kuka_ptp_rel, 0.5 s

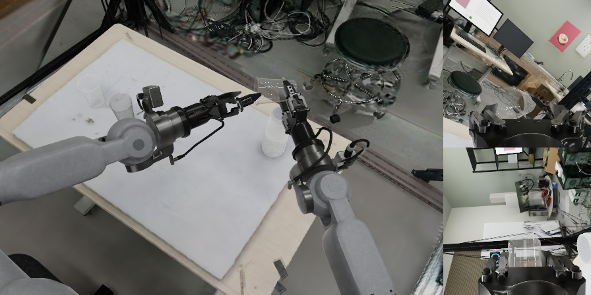R joints -15 84 -26 71 131 2 6, 685 245 286, 68 73 0, -3 2 -100, 48. L joints 43 -10 5 -109 -117 -5 3, 601 293 317, 91 -39 -14, -22 -73 65, 88. Camera 92 27 1004, 44 29 -85, 56 -83 0

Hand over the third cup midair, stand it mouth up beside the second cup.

R: PTP_REL {A1 -6.06, A2 4.51, A3 9.54, A4 -1.90, A5 19.79, A6 -3.79, A7 0.19}
R: GRIP(45.7)
L: PTP_REL {A1 0.05, A2 0.01, A3 -0.03, A4 0.06, A5 0.00, A6 0.00, A7 0.09}
L: GRIP(87.8)
